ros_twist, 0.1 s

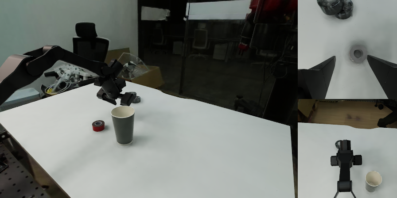R 603 59 53, 49 5 -87, 10 -99 1, 65. Camera 78 -471 432, 75 51 -43, 57 -82 1

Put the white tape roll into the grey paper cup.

twist: {linear: {x: 0.022, y: -0.013, z: -0.050}, angular: {x: -0.01, y: 0.07, z: -0.04}}
gripper: {position: 0.021}
